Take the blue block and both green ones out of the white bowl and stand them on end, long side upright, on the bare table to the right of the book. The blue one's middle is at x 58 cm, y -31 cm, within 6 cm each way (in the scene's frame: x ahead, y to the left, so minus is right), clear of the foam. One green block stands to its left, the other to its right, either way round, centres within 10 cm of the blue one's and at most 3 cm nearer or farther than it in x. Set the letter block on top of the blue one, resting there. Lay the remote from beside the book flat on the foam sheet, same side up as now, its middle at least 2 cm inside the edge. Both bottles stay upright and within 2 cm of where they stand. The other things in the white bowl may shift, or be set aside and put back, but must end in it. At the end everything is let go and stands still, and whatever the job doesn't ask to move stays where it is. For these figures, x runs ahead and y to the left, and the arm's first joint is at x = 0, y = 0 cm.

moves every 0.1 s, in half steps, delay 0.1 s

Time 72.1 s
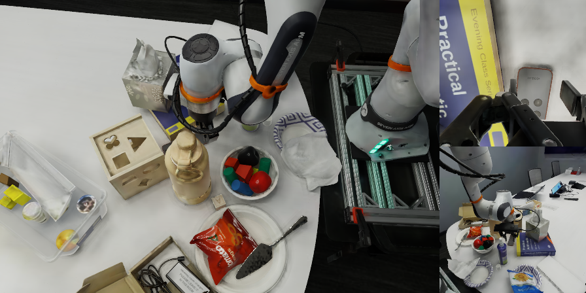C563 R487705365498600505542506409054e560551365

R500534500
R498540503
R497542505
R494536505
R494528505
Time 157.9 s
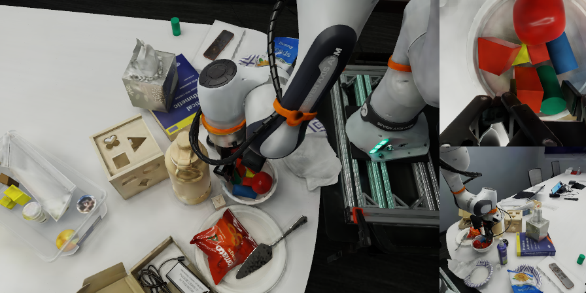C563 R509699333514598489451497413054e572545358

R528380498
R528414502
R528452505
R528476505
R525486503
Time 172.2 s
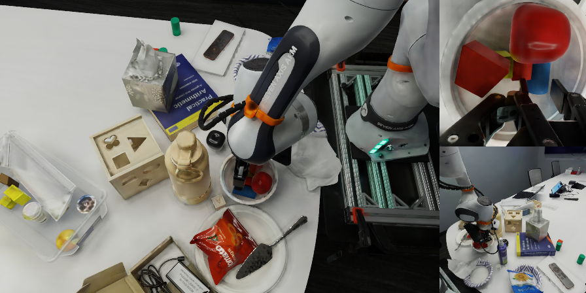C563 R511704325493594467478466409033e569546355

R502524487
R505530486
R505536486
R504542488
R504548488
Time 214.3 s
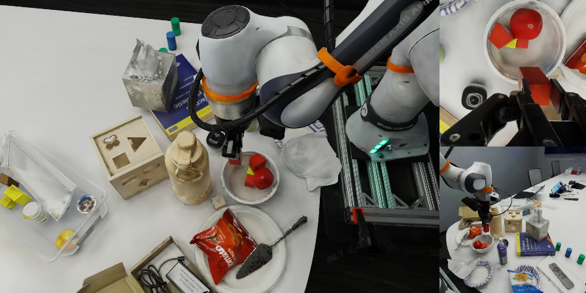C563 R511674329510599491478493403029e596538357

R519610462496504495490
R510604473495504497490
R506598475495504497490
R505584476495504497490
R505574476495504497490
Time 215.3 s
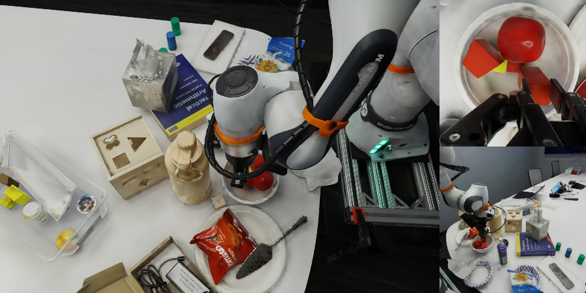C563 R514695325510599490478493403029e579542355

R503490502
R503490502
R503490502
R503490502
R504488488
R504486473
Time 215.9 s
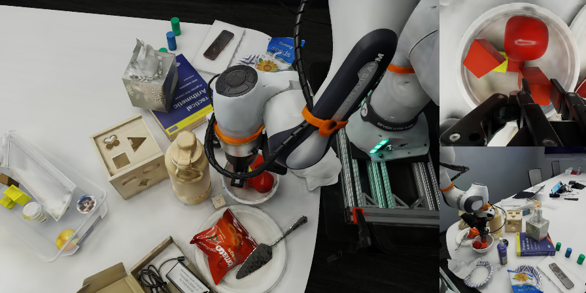C563 R514695325510599490478493403029e579542355

R502488477
R500490483
R500504490
R500518493
R500526493
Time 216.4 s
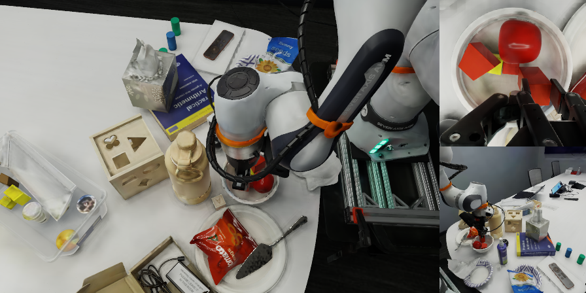C563 R514694323510599491478493403029e580542355

R500534493
R497538493
R494538491
R496536492
R499536492
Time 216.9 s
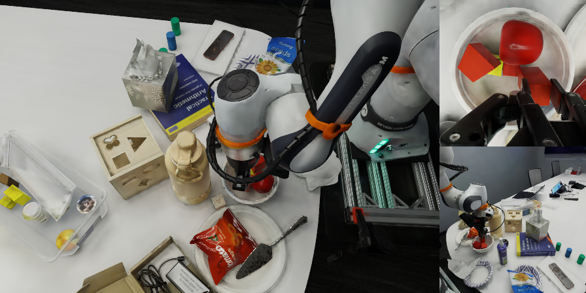C563 R514695323510599491478493403029e579542354

R500536493
R500536493
R500536493
R500534493
R500534493
R500534493
R500534493
R500534493
R499506492
R498476489
R499478487
R498482486
R498490489
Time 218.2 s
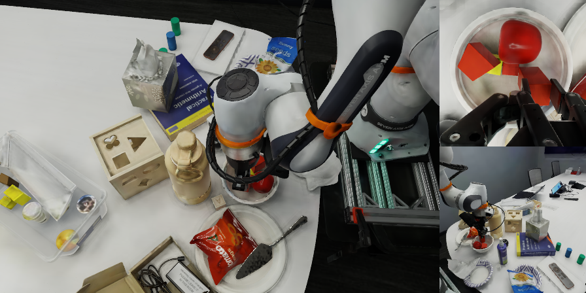C563 R514694323510599491478493403029e580542355

R499496492
R500498493
R500498493
R500510493
R501522496
R501530496
R501538496
R496540495
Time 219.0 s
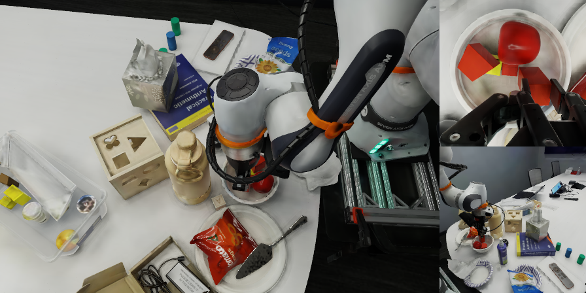C563 R515694323511599491478493403029e580542354

R493540495
R496536495
R493528495
R492520494
R491514496
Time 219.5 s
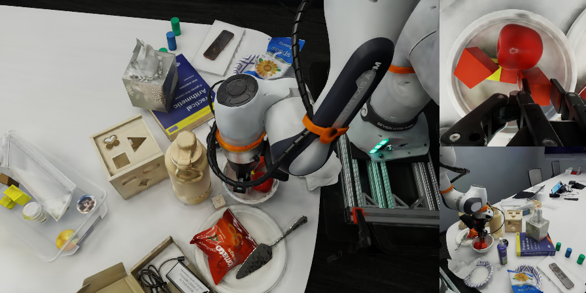C563 R515698323511599491478494403029e577543354

R489512495
R489512495
R492512494
R493510495
R493506495
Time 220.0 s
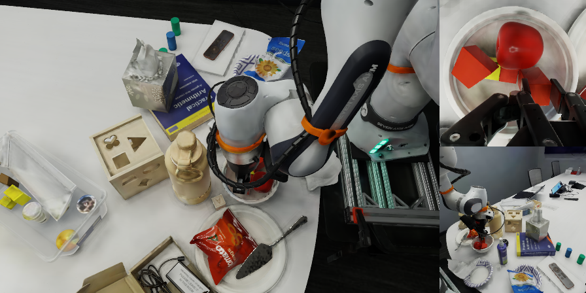C563 R515699323511599491478493403029e575543354

R495502497
hold
hold
hold
hold
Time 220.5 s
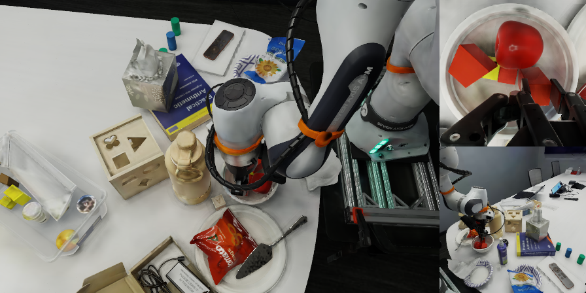C563 R514700322511599491478493403029e574544354

hold
R502496501
R502492501
R502492501500500500514
R502492501500500500511
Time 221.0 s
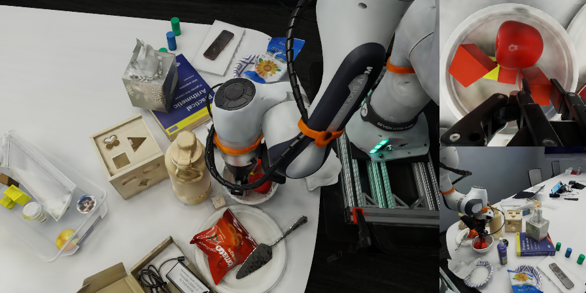C563 R514700322511599490478493403029e574544354

R502492501500500500511
R503492502500500500505
R502472504
R501452506
R503432507
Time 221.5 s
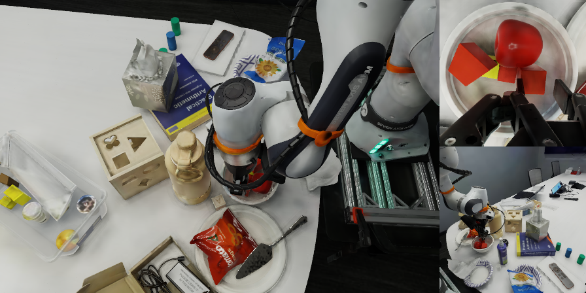C563 R513698322510599490478493403040e576543354

R504420508
R513430551499508504500
R519444594497516508500
R510468645500526510524
R501484675503530510524
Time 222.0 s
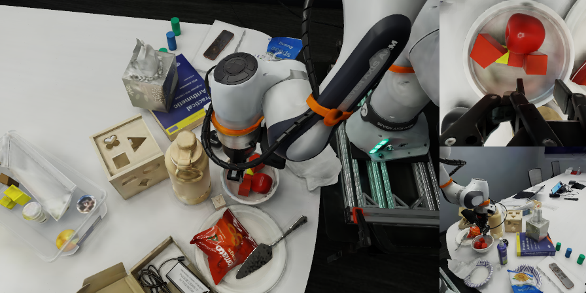C563 R512689329507599491473493404041e585540356

R461492666511532508522
R426494646520532507513
R413522595523528502500
R405552548523526499500
R432572513512518496500
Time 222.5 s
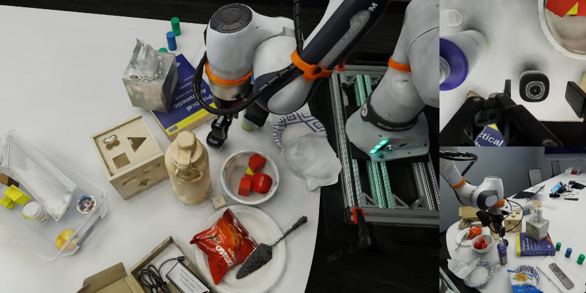C563 R503686358502600501454501411065e586540361

R455582498505510496500
R473566496
R484542498
R488520499
R490508500
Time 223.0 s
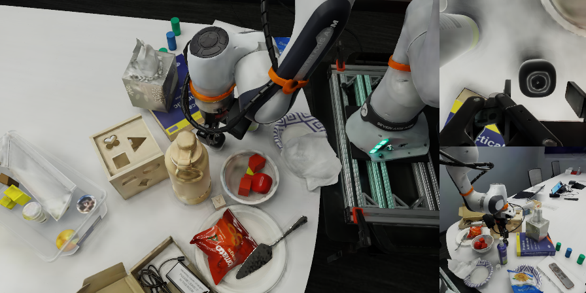C563 R497696359504600504449506414065e572544363

R493506500
R494506501
R496506499
R497506498
R498506496
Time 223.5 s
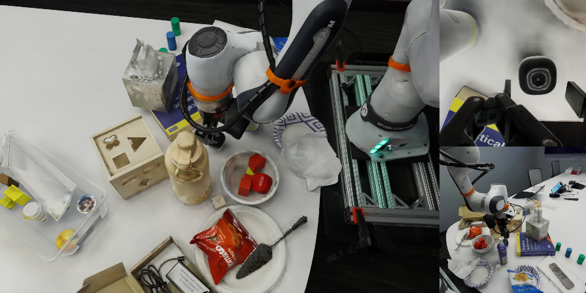C563 R496696359503600505449506414065e571545363

R500504497
hold
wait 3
R500514500
R500528500
R502542501
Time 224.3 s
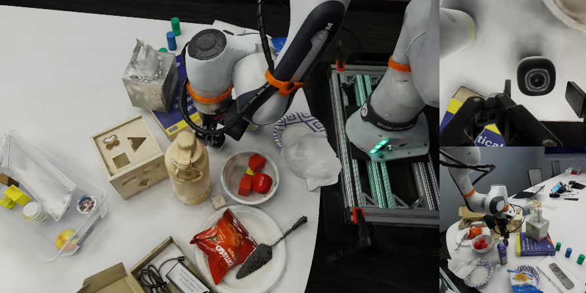C563 R496698359503600505449506414065e569546363

R502552501
R500552500
R499548502
R497538500
R497528500
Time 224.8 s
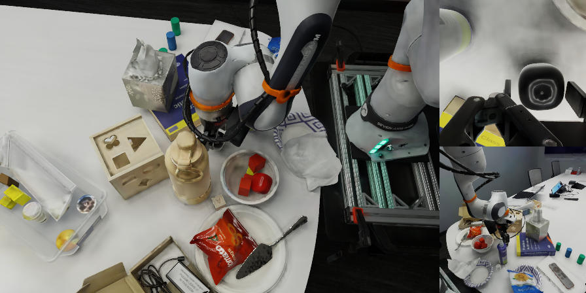C563 R496706359503600504449506414065e563549364

R496516499
R497508498
hold
hold
R500500500500500500460
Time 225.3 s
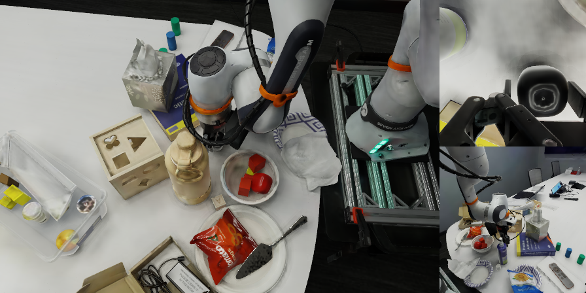C563 R496708359504600504449506414065e560550364

R500500500500500500460
R500500500500500500460
R500500500500500500460
R502500501500500500460
R502500501500500500460
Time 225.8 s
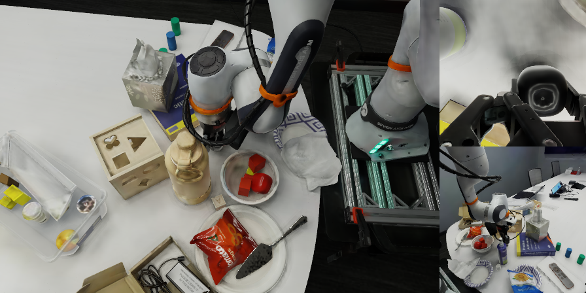C563 R496708359503600504449506414051e561550364

R502500501500500500460
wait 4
R500484500
R501466498
R501448498
R502432497
R507408497
R511392495
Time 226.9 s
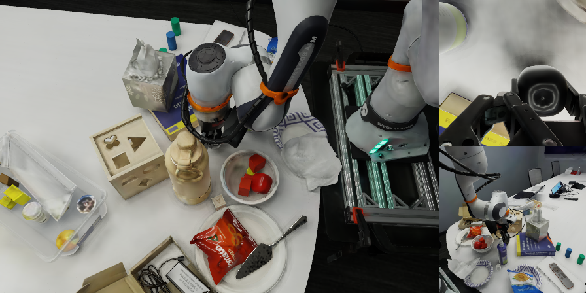C563 R494703359502600505449506414051e564548363

R514412498
R518436498
R521464498
R526482499496498495490
R524490497496498495490
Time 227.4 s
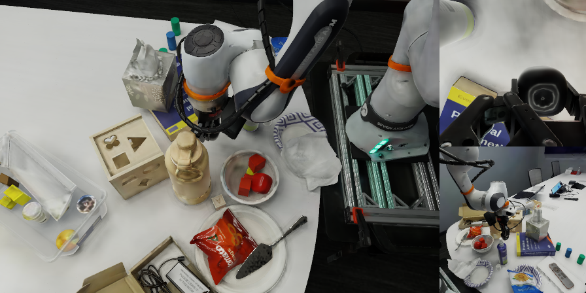C563 R493693359501600506449506414051e572544363

R521490498496498495490
R516488499
R510488500
R506490499
R503494500
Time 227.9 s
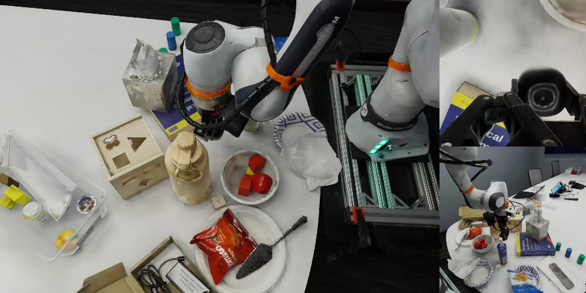C563 R496692359504600505450506414051e574543363

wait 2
R497504500
R497504500
R497504500
R497504500
R497504500
R497504500
R497504500
R497504500
R497504500
R497504500
R497504500
R497502500
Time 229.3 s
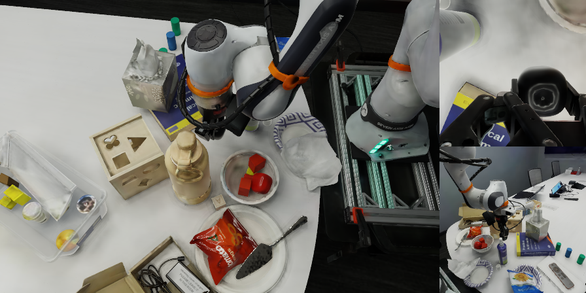C563 R496692359504600505450506414051e575543362

R496502499
R496500499
R496500499
R512486484
R530472468500496503490
R561452438504492505490
R592432416508490506490
R595442398524486507490
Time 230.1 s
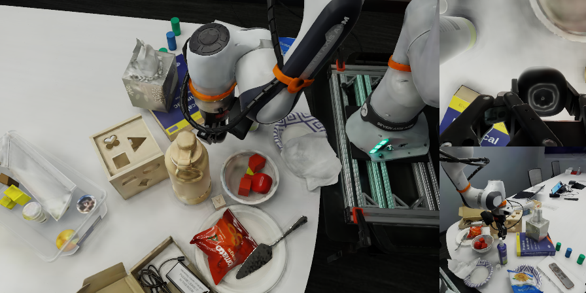C563 R499690352503600505453506412051e578542361

R587458395537484509490
R564492418539486508490
R542520441533490506490
R523534475522496503490
R510542493514500500490
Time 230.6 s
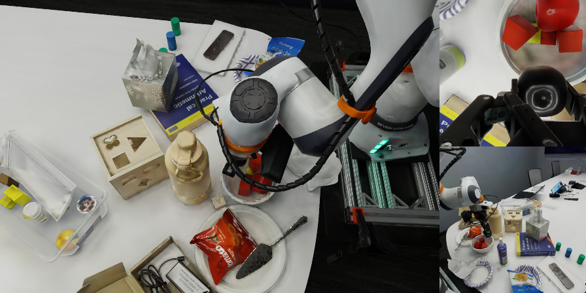C563 R510688335497597522461520410051e586540355

R503532500507502500490
R498520499
R494522498
R493530500
R493540500
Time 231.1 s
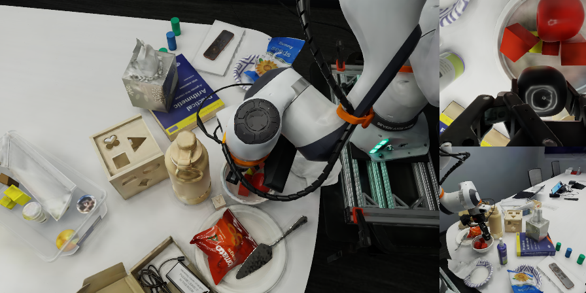C563 R511693335499597525460523411051e580542355

R494548498
R494544498
R494538498
R492530497
R493526495
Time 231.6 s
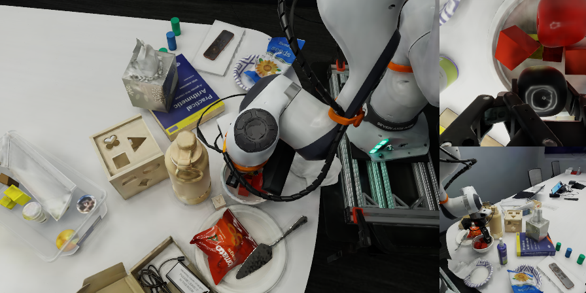C563 R511699336499597525460523411051e574544356

R493518495
R493510495
R493506495
R495502497
R495502497
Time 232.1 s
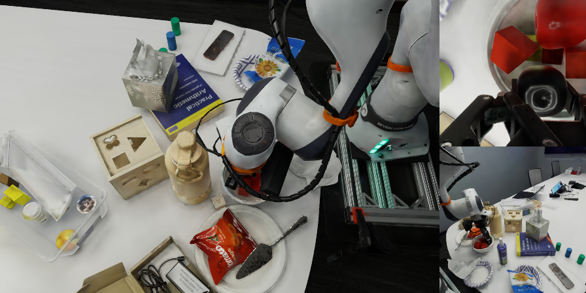C563 R511702336499597525460523411051e571545356

R498502496
R498502496
hold
hold
hold
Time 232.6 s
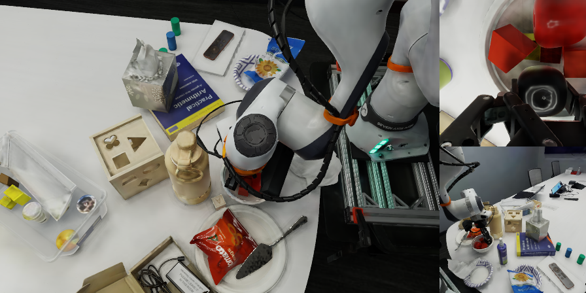C563 R510702335498597525460522411051e570545356

hold
hold
hold
R500498500500500500514
R500498500500500500508
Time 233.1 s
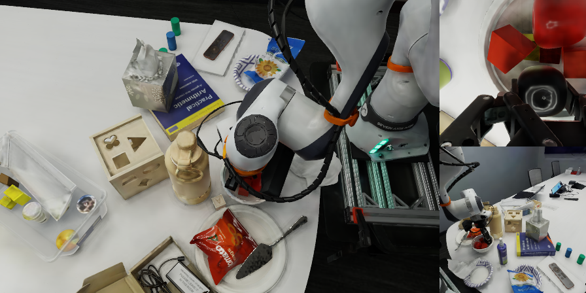C563 R510702335498597525460522411051e570545356

R500498500501500498508
hold
R501468496
R503438490
R502410480504510505500
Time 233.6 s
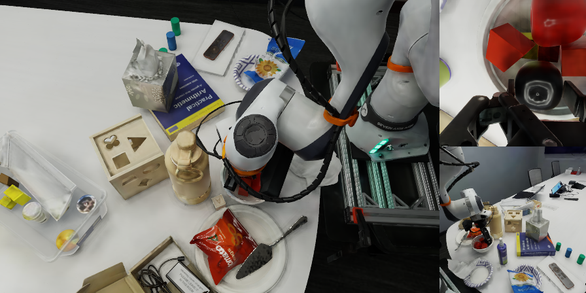C563 R510701334498597525459522411058e572545355

R502390477509518511500
R487410439514538522482
R476438402515556530482
R462474367511568533484
R449502351510570531494
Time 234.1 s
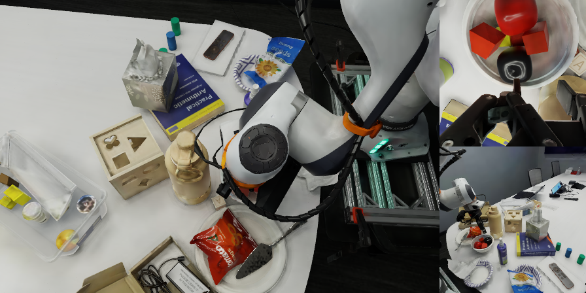C563 R506687323491595530440519422043e579542352

R452524378503572527500
R457536408498572523500
R471552455497556515500
R479556488499540509500
R490560507501524506500
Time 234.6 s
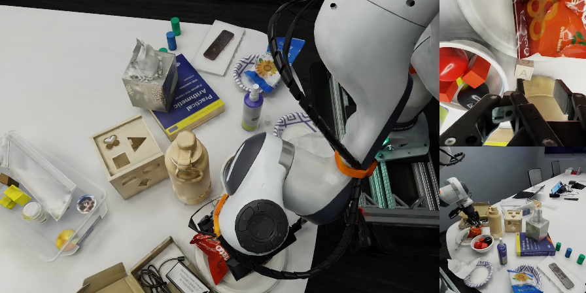C563 R500691303488593534411505454040e567549346

R495558514502512501500
R499554509
R499550504
R497534500
R497520498
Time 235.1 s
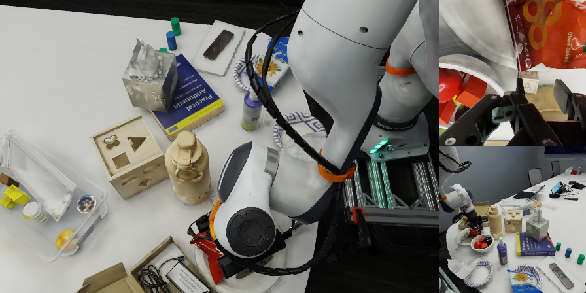C563 R499700306489593535409505459040e561553345

R504508505
R510502514
R517500522
R523500526
R526498529
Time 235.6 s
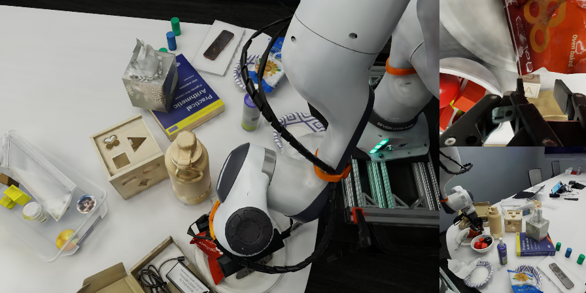C563 R500702307490593535409505459040e559554345

R527494531
R520490527
R517486522
R501486520497500500500
R489488519497500498500
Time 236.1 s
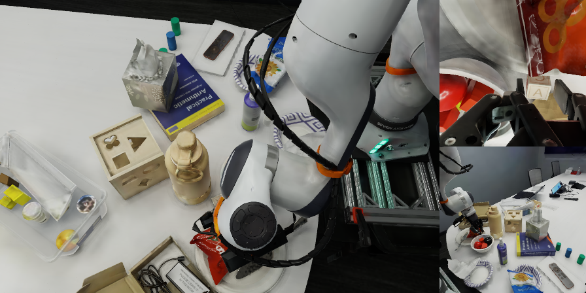C563 R501703309490593535409505459040e559553345

R483492520496500495500
R480492518496500492500
R486494512496500492500
R495496507496500492500
R503498502497500493500
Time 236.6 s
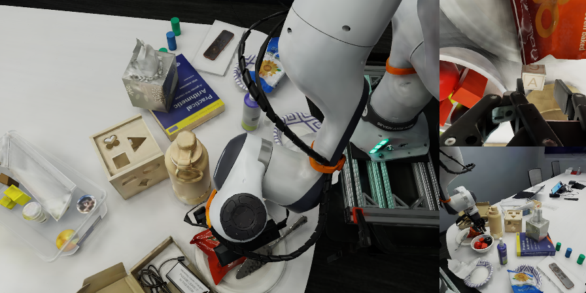C563 R498702312490593535409505460040e559553346

R509500501497500493500
R509500501497500493500
R509500501497500493500
R507500500497500493500
R504500501
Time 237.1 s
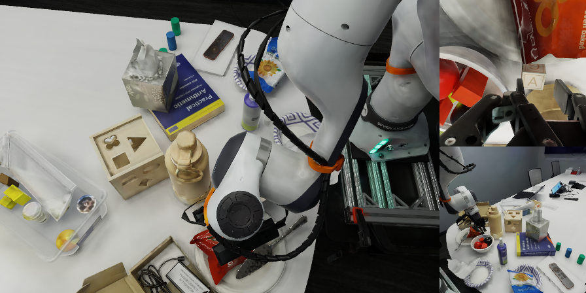C563 R498702312492594534409506460040e559553347

hold
hold
hold
hold
hold
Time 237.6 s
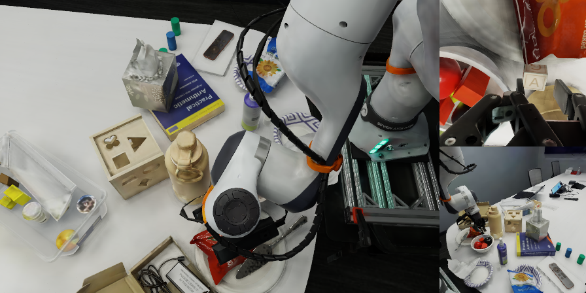C563 R498702312493594533409508460040e559553347

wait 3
R504498491
R506496477
R512496484
R515496496
R517498510
R521498519
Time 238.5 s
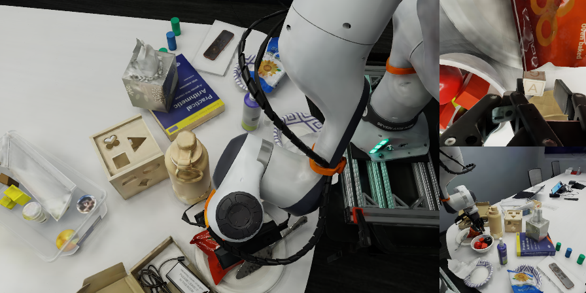C563 R500702309493594532409508459040e559553347

R524496525
R524494529
R519492526
R512488521
R508488516
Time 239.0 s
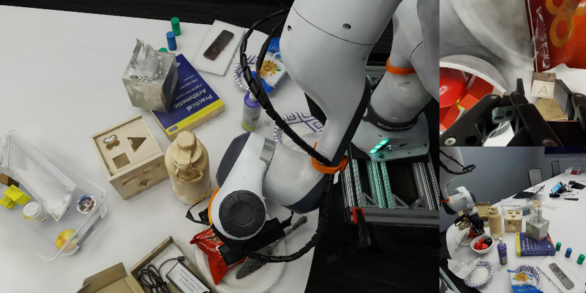C563 R502703311495594533409510459040e559553347

R508488513
R507488510
R507488510
R506490509
R504492508
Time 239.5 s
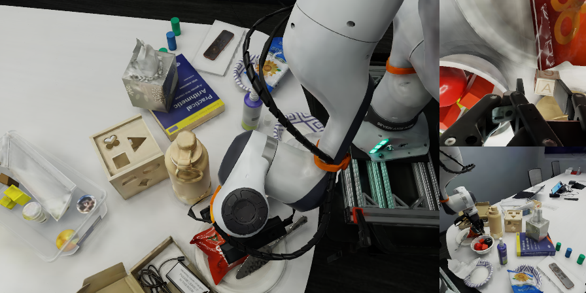C563 R503702312495594533409509459040e560552347

R501496506
hold
hold
R498504496
R498504496
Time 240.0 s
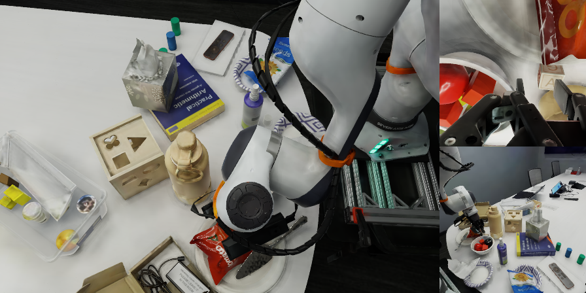C563 R504701314494594533409508460040e562551348

R498504496
R498504496
R497502498
R497502498
R496502499
R496502499
R497502498
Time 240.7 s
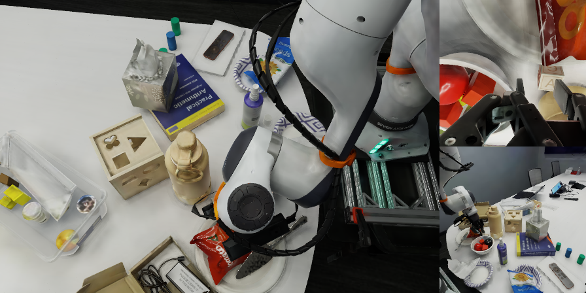C563 R504701313493594533409508460040e562551348

R497502498
R497502498
R497502498
R497502498
R497502498
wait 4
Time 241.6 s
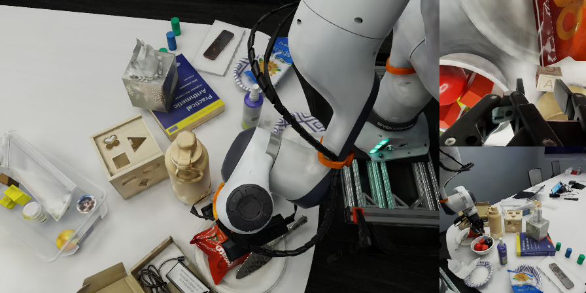C563 R503701313493594533409508460040e562551347

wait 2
R489500502502500497500
R478502504503500495500
R473506503505500493500
R473510503503500492500
R483510503502498494500
R492508501502498494500
